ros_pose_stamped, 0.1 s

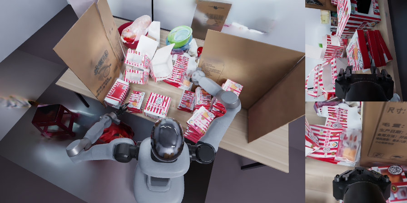R 726 -293 227, 46 -10 -88, -21 -98 0, 0. L 510 326 112, 76 -50 -42, -35 23 -91, 53. Camera -184 43 1466, 48 3 -87, 4 -100 -1
right_pose: {position: {x: 0.7262, y: -0.2927, z: 0.2270}, orientation: {x: 0.965, y: -0.100, z: 0.242, w: 0.025}}
right_gripper: {position: 0.0000}
left_pose: {position: {x: 0.5100, y: 0.3259, z: 0.1120}, orientation: {x: -0.399, y: 0.742, z: -0.473, w: 0.256}}
left_gripper: {position: 0.0534}

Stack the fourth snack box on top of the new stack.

right_pose: {position: {x: 0.7263, y: -0.2928, z: 0.2271}, orientation: {x: 0.965, y: -0.101, z: 0.242, w: 0.025}}
left_pose: {position: {x: 0.4918, y: 0.3335, z: 0.1193}, orientation: {x: -0.402, y: 0.755, z: -0.457, w: 0.244}}
left_gripper: {position: 0.0568}
